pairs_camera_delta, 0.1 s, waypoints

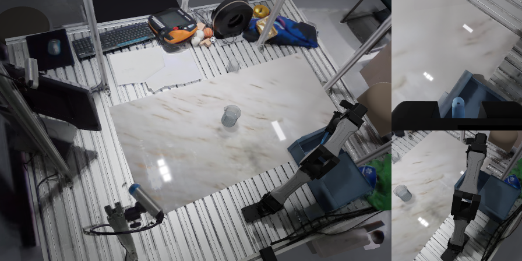R 630 8 1472, 6 0 100, 86 51 -5, 12. Camera 1399, 14 -43 -89

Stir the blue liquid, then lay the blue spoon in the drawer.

position x=+14 y=+36 z=+44 rotation rx=+0.7 ry=+0.6 rz=-1.5 grip=-12
